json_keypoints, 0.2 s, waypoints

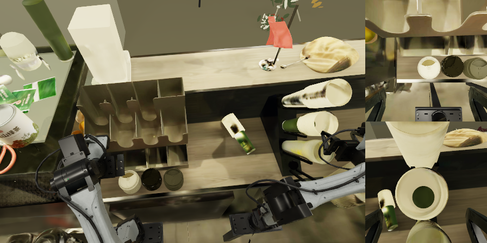R 191 -488 384, 95 -6 -31, -8 -100 -4, 98. L 189 298 325, 49 2 -87, 1 -100 -2, 98. Camera -101 48 962, 57 -3 -82, -9 -100 -2
{"right": {"points": [77.1, -480.7, 421.3, 195.5, -429.4, 386.5, 186.4, -546.7, 381.9]}, "left": {"points": [130.1, 295.3, 429.5, 189.7, 238.5, 324.1, 188.8, 356.7, 326.2]}}

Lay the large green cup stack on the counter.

{"right": {"points": [80.1, -477.5, 388.9, 198.3, -424.8, 355.4, 189.2, -542.3, 346.8]}, "left": {"points": [130.1, 295.3, 429.6, 189.8, 238.5, 324.2, 188.8, 356.7, 326.3]}}
